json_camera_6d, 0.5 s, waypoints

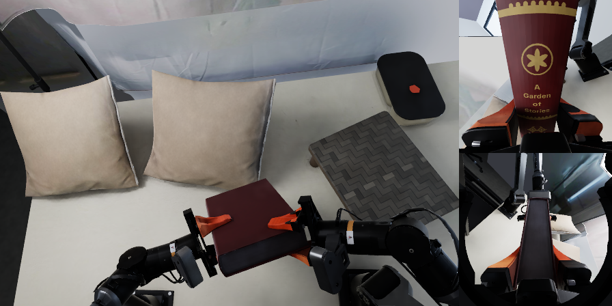R 102 163 620, -83 13 55, -34 -89 -29, 52. L 2 172 695, 92 -36 13, 32 91 28, 51. Camera 965, -7 -42 -91
{"right": {"position": [0.102, 0.163, 0.620], "rotation": [-0.453, 0.427, -0.783, -0.336, -0.895, -0.294], "gripper": 0.052}, "left": {"position": [0.002, 0.172, 0.695], "rotation": [0.223, 0.213, -0.951, 0.317, 0.907, 0.278], "gripper": 0.051}}

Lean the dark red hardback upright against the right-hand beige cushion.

{"right": {"position": [0.102, 0.163, 0.620], "rotation": [-0.453, 0.427, -0.783, -0.336, -0.895, -0.294], "gripper": 0.011}, "left": {"position": [0.001, 0.173, 0.698], "rotation": [0.226, 0.209, -0.951, 0.321, 0.906, 0.275], "gripper": 0.018}}
